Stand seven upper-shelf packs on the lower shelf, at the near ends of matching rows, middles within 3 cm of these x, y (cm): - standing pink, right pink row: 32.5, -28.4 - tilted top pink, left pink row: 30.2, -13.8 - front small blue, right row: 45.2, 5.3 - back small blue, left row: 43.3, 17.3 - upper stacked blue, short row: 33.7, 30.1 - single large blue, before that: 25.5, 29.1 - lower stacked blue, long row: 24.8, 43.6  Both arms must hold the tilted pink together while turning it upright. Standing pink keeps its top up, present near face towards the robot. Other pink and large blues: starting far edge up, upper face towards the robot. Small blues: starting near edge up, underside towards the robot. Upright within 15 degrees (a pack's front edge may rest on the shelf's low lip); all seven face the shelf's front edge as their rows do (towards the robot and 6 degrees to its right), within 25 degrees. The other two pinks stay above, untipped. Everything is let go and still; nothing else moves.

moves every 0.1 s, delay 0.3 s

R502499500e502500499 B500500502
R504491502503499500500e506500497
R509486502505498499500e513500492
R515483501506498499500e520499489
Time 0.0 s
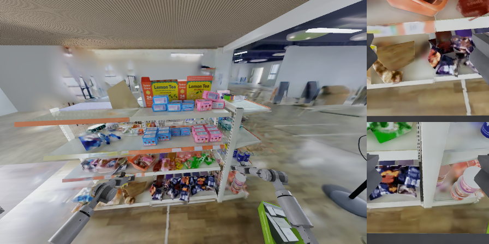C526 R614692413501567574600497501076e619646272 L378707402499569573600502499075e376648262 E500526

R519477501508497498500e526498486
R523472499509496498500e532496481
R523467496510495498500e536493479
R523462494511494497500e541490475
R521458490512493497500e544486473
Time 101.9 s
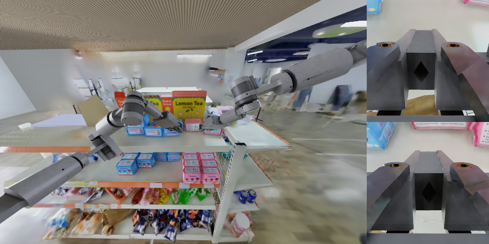C526 R522581394472563573596518521000e608483319 L491583394541571558591468474000e397567352 E500526

R495499513503499501500 L502499514502499500500
R495499513503499501500 L502498514
R495499513503499500500 L502499513502499500500
R495500512503499500500 L503500513
R495501513503499501500 L503500514502500501500
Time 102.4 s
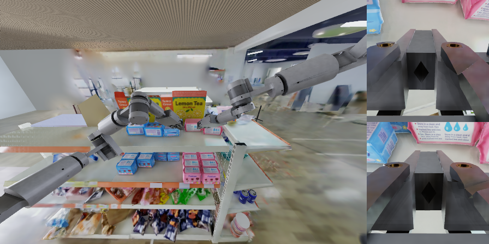C526 R520581401470559575595519523000e606486322 L493582401541569560591469474000e397566352 E500526

R495501513503499501500e500509509 L503500514502499501500
R495501513503498500500 L503500513502499500500
R495502513502499500500 L503500513502500500500
R495501513502499501500 L503501513502499500500
R495501511503499501500 L502501512
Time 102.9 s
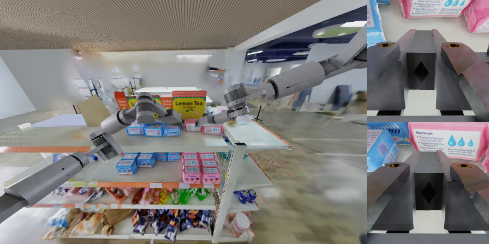C526 R517581408468554578595518527000e605489325 L494581408539567563592471474000e398566352 E500526

R497501507 L502500507
R497500506 L502500507501500500500
R497500508502499500500 L502501509502500501500
R497500508 L502500508
R497501508501499500500 L502500508501500500500
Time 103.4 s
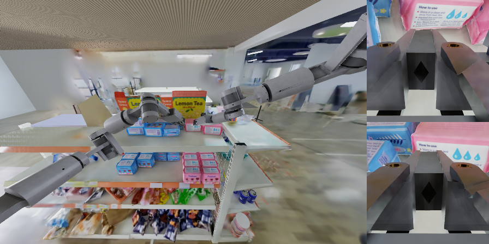C526 R515581414467551579594519528000e604492328 L496582414539565565592471474000e399566352 E500526

R497501507501499501500 L501500507
R497501506 L501501506501499500500
R497501505502500500500 L501500506
R498500505 L501500505
R498500504 L501500505
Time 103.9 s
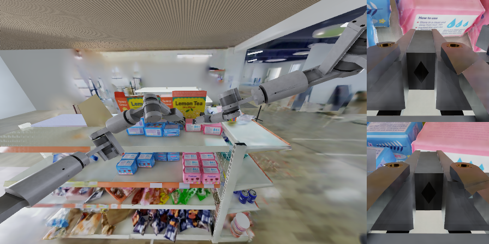C526 R514581418465549580594518530000e603494329 L496582418538564567593473473000e399565352 E500526

R498501504501499500500 L502500504501500500500
R498501504e503505504 L501500503
R499500503 L501501503
R499500503 L501500504
R499500503501500500500 L501500503501500500500
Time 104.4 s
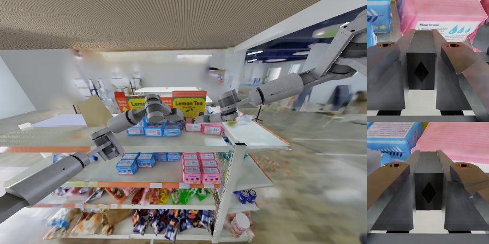C526 R513582420465547581594517531000e602496331 L497582420538563568593473474000e400565352 E500526

R498501502 L501500503
R498500503 L501500503
R499500503501499501500 L501500503
R499500503 L501500503
R499500503 L500501503501499500500
